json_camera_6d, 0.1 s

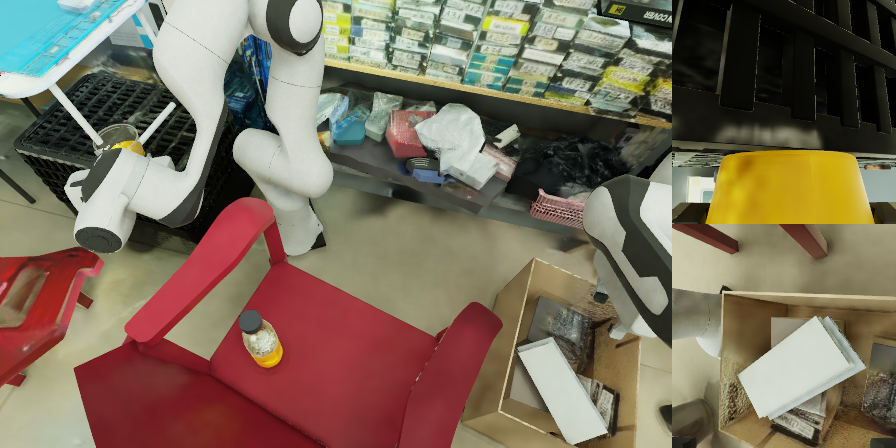R 470 153 631, -10 86 50, 32 -45 83, 78. L -469 -141 829, -25 -60 76, -97 21 -15, 66. Camera 997, 1 -54 -84
{"right": {"position": [0.470, 0.153, 0.631], "rotation": [-0.941, -0.242, 0.235, 0.323, -0.446, 0.835], "gripper": 0.078}, "left": {"position": [-0.469, -0.141, 0.829], "rotation": [0.070, 0.771, 0.633, -0.966, 0.210, -0.149], "gripper": 0.066}}

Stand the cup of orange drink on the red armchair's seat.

{"right": {"position": [0.470, 0.153, 0.632], "rotation": [-0.941, -0.243, 0.235, 0.323, -0.445, 0.835], "gripper": 0.078}, "left": {"position": [-0.464, -0.151, 0.805], "rotation": [0.068, 0.772, 0.633, -0.968, 0.204, -0.145], "gripper": 0.063}}
